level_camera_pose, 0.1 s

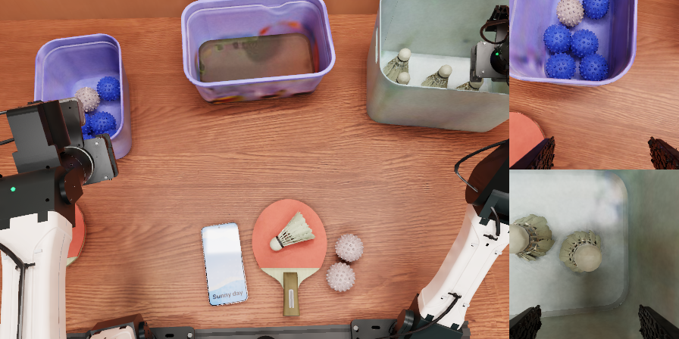R 469 748 482, 19 94 28, 98 -16 -12, 56. L -276 675 282, -11 82 56, 98 0 21, 56. Camera 893, 0 94 35, 100 0 0
R617687371519594528598484488056 L431669321489582556598500521056

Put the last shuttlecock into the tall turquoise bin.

R614669363520589540598485485056
